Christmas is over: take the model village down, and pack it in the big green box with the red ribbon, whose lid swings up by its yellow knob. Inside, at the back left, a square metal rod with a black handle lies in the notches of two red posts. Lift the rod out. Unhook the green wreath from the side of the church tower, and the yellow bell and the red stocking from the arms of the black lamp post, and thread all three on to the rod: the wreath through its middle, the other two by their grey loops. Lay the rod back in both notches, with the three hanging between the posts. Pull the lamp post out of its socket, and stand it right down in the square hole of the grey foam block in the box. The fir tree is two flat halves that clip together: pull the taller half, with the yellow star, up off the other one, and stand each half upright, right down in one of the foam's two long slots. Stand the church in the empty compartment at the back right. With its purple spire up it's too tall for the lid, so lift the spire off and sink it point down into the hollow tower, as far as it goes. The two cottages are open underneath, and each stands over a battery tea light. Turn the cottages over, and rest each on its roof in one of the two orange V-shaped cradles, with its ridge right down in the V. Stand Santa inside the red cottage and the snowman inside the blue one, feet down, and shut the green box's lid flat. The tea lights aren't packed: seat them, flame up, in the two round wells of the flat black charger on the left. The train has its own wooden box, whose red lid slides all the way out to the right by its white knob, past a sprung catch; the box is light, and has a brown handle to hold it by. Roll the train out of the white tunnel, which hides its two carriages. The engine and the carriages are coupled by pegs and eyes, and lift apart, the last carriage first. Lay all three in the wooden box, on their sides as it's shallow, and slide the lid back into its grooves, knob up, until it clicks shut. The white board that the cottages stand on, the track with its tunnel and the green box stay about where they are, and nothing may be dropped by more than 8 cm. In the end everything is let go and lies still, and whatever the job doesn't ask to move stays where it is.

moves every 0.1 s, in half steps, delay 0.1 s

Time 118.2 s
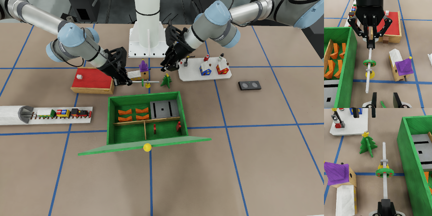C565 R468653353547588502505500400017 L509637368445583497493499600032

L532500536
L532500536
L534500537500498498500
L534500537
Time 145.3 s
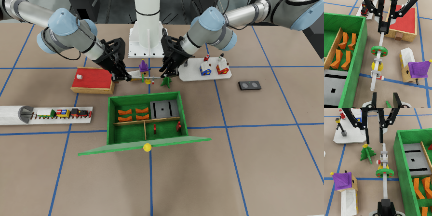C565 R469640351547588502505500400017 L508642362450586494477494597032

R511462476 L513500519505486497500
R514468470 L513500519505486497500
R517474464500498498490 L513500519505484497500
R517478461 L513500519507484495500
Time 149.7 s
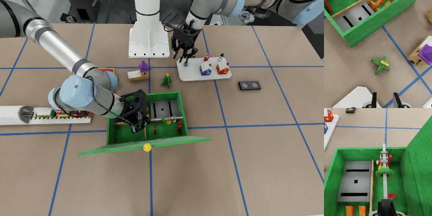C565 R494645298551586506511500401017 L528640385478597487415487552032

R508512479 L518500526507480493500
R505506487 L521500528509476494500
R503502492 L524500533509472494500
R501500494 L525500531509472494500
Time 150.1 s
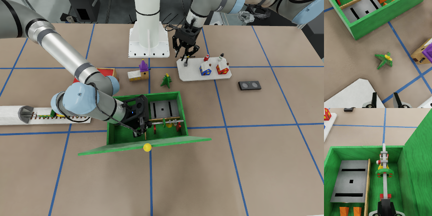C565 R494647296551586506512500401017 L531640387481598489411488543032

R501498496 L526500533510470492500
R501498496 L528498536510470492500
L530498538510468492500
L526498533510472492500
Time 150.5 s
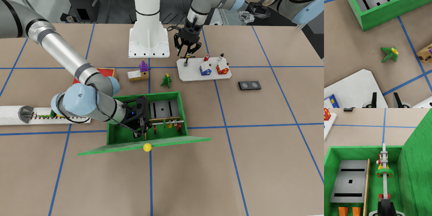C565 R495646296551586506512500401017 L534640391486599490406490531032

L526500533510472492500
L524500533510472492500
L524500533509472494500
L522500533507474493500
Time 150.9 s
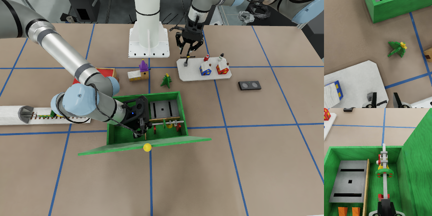C565 R495646295551586506512500401017 L538640395491599493402492520032

L519500528507478495500
L518500526507480495500
L516500523507480495500
L516500523507482495500
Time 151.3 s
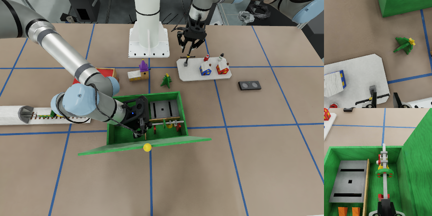C565 R495646295551586506512500401017 L540640398494600494401494510032

L514500521505482495500
L514500521505484495500
L513500519505486497500
L511500516505488497500
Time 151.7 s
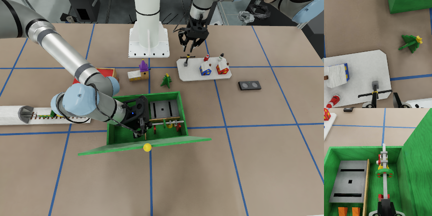C565 R495646295551586506512500401017 L542640400496600496400496503032

L509500516505488497500
L508500514505490497500
L506500511502492498500
L504500511502494498500
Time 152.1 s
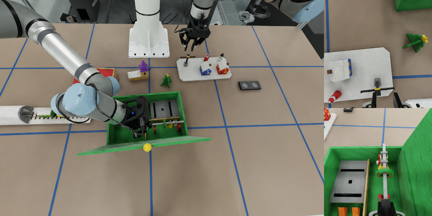C565 R495646295551586506512500401017 L544640402498600498400497498032

L504500511502494498500
L504500509502494498500
L504500509502494498500
L504500509502494498500
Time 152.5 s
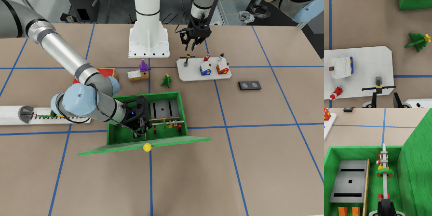C565 R495646295551586506512500401017 L544639402498600498400498496032

L504500509502494498500
L504500509502494498500
L504500509502494498500
L504500511502494498500
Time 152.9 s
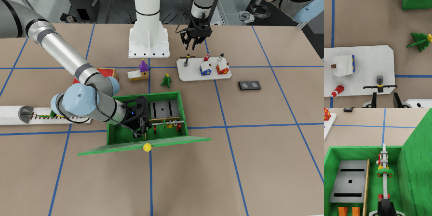C565 R495646295551586506512500401017 L545639403499600499400499493032

L502502511502494498500
L502502511504494499500
L502502509504494499500
L502500509
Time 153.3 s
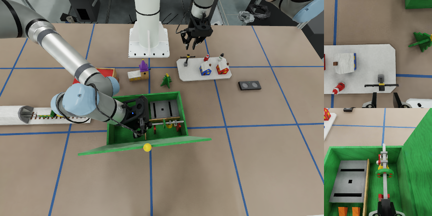C565 R495646295551586506512500401017 L546639404500600500400500491032

L503500507
hold
hold
hold
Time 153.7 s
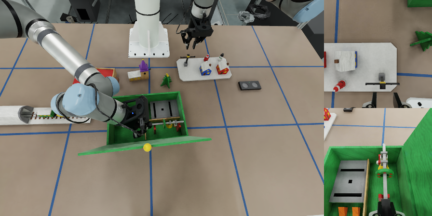C565 R495646295551586506512500401017 L546639405500600501401500489032

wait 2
R500506502
R500514502
R500520502
R500524500
R500522500
R502518500
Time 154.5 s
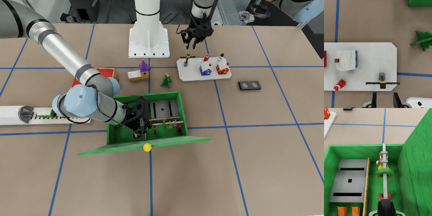C565 R494649296551586506512500401017 L546639405500600501401500489032

R502514500
R502514500
R502514500
R502512500
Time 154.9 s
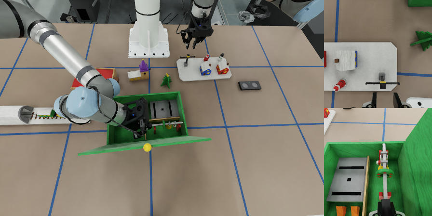C565 R494651296551586506512500401017 L546639405500600501401500489032

R502512500
R504510501
R504508499
R504508499
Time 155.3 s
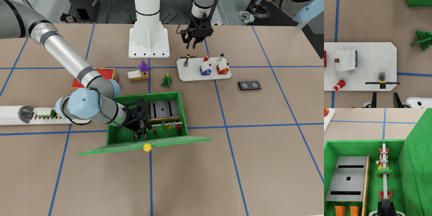C565 R494653296551586506512500401017 L546639405500600501401500489032

R502506498
R502506500
R502504500
R502504500
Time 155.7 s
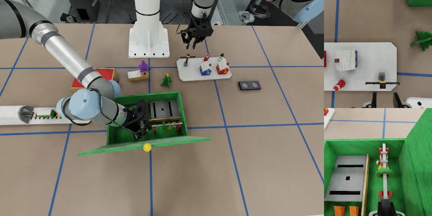C565 R494654296551586506512500401017 L546639405500600501401500489032

R502504500
R502504498
R504504499
R504506499
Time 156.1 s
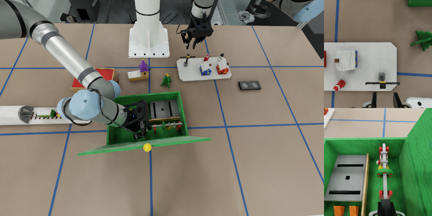C565 R494654296551586506512500401017 L546639405500600501401500489032

R504504499
R502506500
R502506500
R502504500
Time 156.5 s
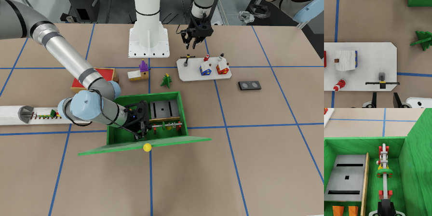C565 R494655296551586506512500401017 L546639405500600501401500489032

hold
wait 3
R502500498
R502504498
R500506498
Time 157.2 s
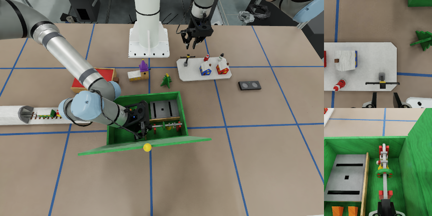C565 R495656296551586506512500401017 L546639405500600501401500489032

R500508500
R500508500
R500508500
R500508500
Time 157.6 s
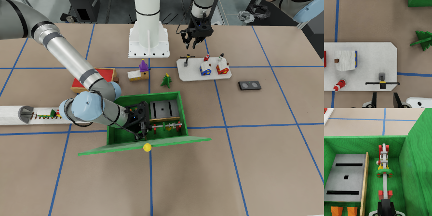C565 R495657296551586506512500401017 L546639405500600501401500489032

R500506500
hold
hold
hold
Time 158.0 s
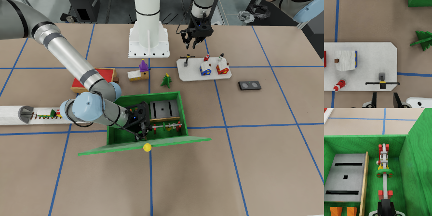C565 R495657296551586506512500401017 L546639405500600501401500489032

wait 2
L500512500
L500524500
L502532500
L502538500
L502534500
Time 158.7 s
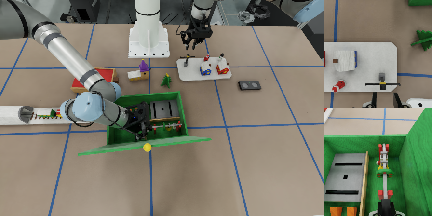C565 R495657296551586506512500401017 L546642405500600501401500489032

L502532500
L502530500
L502528500
L500528500
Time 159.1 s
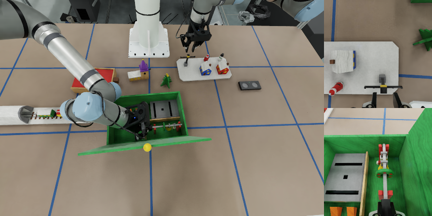C565 R495657296551586506512500401017 L546646405500600501401500489032

L500526500
L500524500
L500520500
L500518500
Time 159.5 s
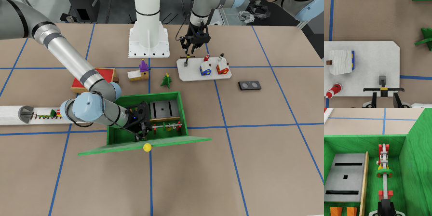C565 R495657296551586506512500401017 L546649405500600501401500489032

L500516500
L500516500
L500514500
L500514500
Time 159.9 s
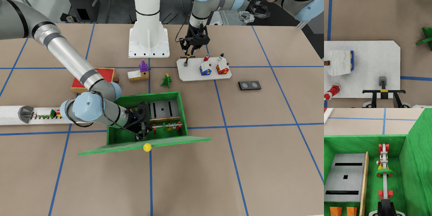C565 R495657296551586506512500401017 L546650405500600501401500489032

L502512500
L502512500
L502510500
L500510500
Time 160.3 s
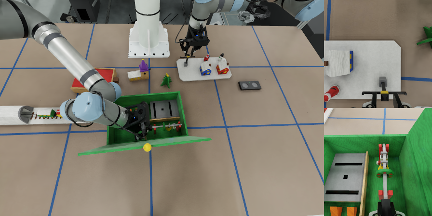C565 R495657296551586506512500401017 L546652405500600501401500489032

L500510500
L500510500
L500510500
L500510500
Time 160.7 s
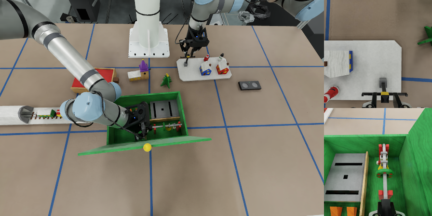C565 R495657296551586506512500401017 L546653405500600501401500489032

L500510502
L500510502
L500508502
L500506500
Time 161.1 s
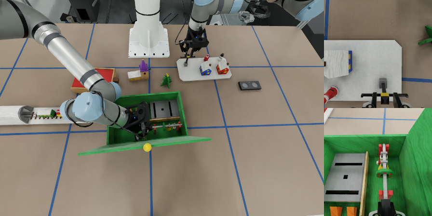C565 R495657296551586506512500401017 L546654405500600501401500489032

L500504500
L500504500498500500468
L500502500498500500468
L500502500500500500468
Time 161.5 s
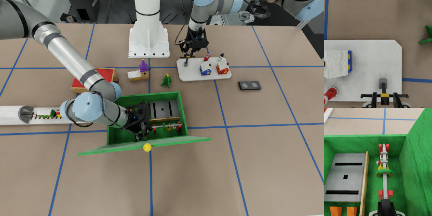C565 R495657296551586506512500401017 L546654405500600501401500489032

hold
L500500500500500500477
L500500500500500500486
L502500500500500500486
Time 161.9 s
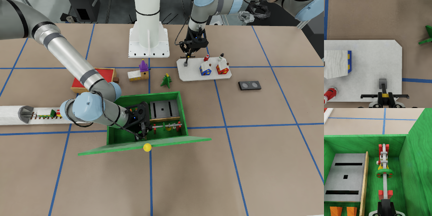C565 R495657296551586506512500401017 L546655405500600500401500489014

L502500500500500500486
hold
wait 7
R500500500500498500514
R500500500500498500513
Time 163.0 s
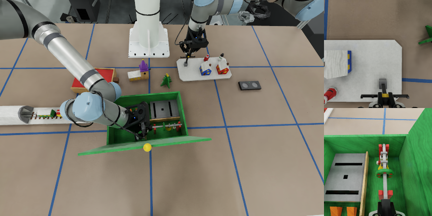C565 R495657296551586506512500401017 L546655405500600500401500489014

R500500500500498500513
R500498500500500500513
R500498498500500500507
hold
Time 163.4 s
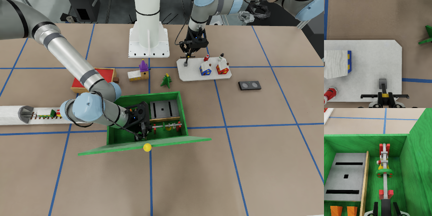C565 R495658296551586506513500401030 L546655405500600500401500489014

hold
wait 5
R486478499 L500474500
R474456497 L500448500
R457430523500498498536 L498422491500504500490
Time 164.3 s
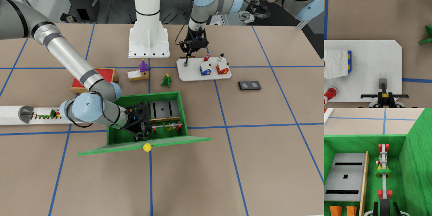C565 R494656295551586506512500401030 L547654405500600500401500489014

R443414546500498498536 L491404482500508500490
R449428558501496496536 L489414474500512500490
R460446562501496496535 L485430469500516500490
R471464560501498496522 L486446467500518500490
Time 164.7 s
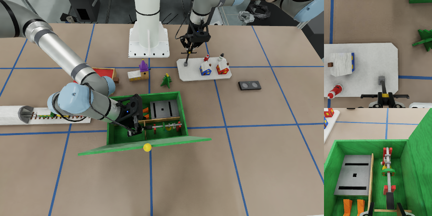C565 R488647300552585507513500401057 L546644403500600500400500493014

R480478555500498498508 L484456467500518500490
R484486554 L484462467500518502490
R488490555500498498500 L484466467500518502490
R490492555 L484468467500518502490
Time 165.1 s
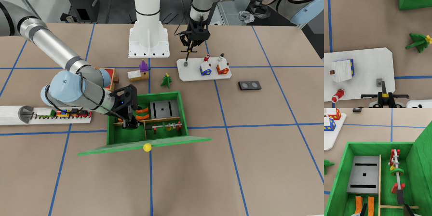C565 R486644306553585507514500401066 L544639399500600500400500500014

R492494545 L487474471500514500490
R494496546500498498500 L487474471500516500490
R494498546 L487474471500516500490
R493498548500496498500 L487474469500516500490
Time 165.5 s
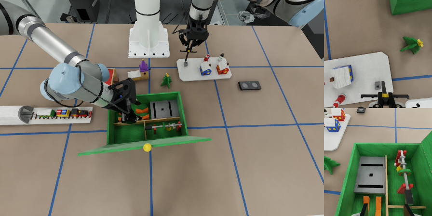C565 R485643311554584507514500401066 L542636396500600500400500507014

R491498551 L486472467500518500490
R490496553501496496500 L486472467500518500490
R490496553 L484472465500518500490
R490496553 L484470465500518500490
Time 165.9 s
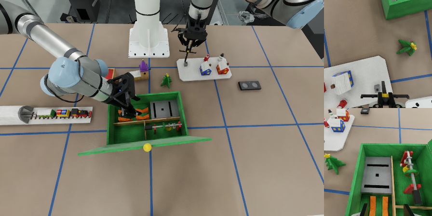C565 R484642316554584508515500401066 L540633392500600500401500514014

R494496546 L487476471500516500490
R494498546 L487478471500516500490
R492500545500498498500 L487480471500516500490
R491500549 L487480469500516500490
